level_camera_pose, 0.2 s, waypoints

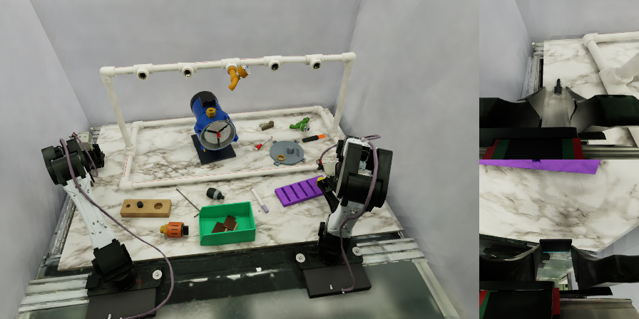R 344 823 618, 1 100 1, 91 -1 41, 62. L -590 855 911, -4 16 99, 100 0 4, 44. Camera 886, 0 70 72, 100 0 0
R586706404501600501591499541062 L352714478496516599600500504044

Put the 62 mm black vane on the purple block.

R578703412500600500594500534021 L352714478497517599600500503044
